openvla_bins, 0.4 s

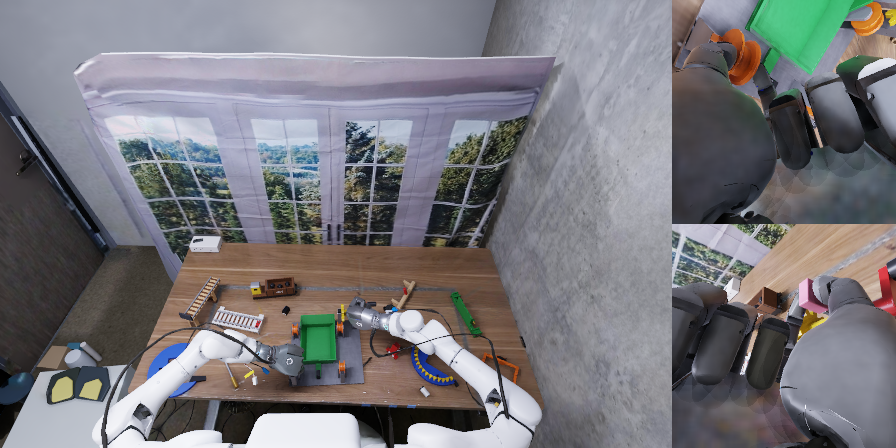R 82 295 1313, -5 -51 86, 100 -3 4, 9, tips -66 -153 222, -66 -169 224, -35 -148 128, -15 -150 123, 1 -156 117. L -151 493 1230, 1 26 97, 100 -5 1, 17, tips -55 157 218, -55 183 219, -27 155 120, -5 155 118, 13 161 109. Camera 1312, -1 -70 -71

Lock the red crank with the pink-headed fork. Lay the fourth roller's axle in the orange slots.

128 133 134 128 128 128 0 128 128 128 128 128 128 128 128 128 128 128 128 128 128 128 129 134 134 128 128 128 0 128 128 128 128 128 128 128 128 128 128 128 128 128 128 128
